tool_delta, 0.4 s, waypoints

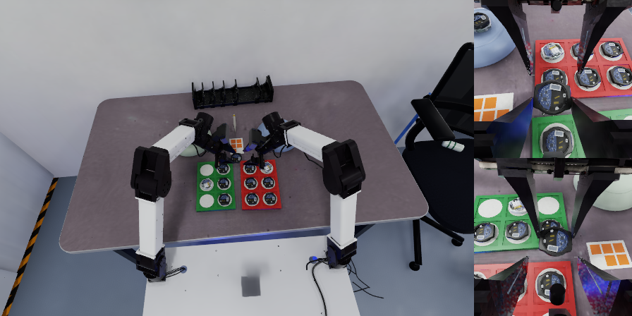R 22 826 554, -70 71 0, 2 1 100, 60. L -29 831 559, 71 71 -2, -1 -1 -100, 46. Camera 919, -1 83 55, 100 1 0

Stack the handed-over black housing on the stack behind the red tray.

R509503520499499499501 L500501502499499500487
